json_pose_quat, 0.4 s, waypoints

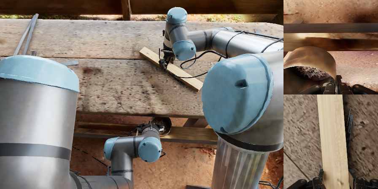R 620 -100 25, 0 0 -100, -74 67 0, 49. L 322 -16 -64, 54 0 -84, 0 100 0, 6. Camera 76 -10 763, 44 5 -89, 5 -100 -3
{"right": {"position": [0.620, -0.100, 0.025], "rotation": [0.000, 0.406, -0.914, -0.001], "gripper": 0.049}, "left": {"position": [0.322, -0.016, -0.064], "rotation": [0.283, 0.001, 0.959, 0.000], "gripper": 0.006}}

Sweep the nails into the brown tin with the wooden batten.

{"right": {"position": [0.540, -0.037, 0.024]}, "left": {"gripper": 0.000}}
